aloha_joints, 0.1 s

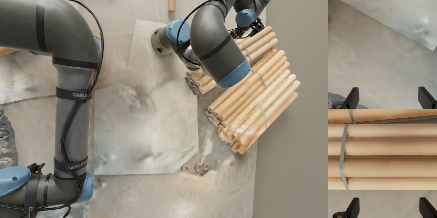R joints -150 -69 -135 -72 62 104, -81 -595 159, -48 -15 -87, -30 95 0, 88. L joints 71 -97 -91 -88 98 236, -454 473 258, 5 -20 -98, -97 -25 0, 88. Camera -180 260 1061, -18 -34 -92, -22 -90 38
[1.242, -1.697, -1.594, -1.532, 1.714, 4.120, 1.00, -2.612, -1.212, -2.352, -1.252, 1.084, 1.818, 1.00]

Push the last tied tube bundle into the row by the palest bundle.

[1.242, -1.697, -1.594, -1.532, 1.714, 4.120, 1.00, -2.612, -1.224, -2.372, -1.216, 1.085, 1.818, 1.00]
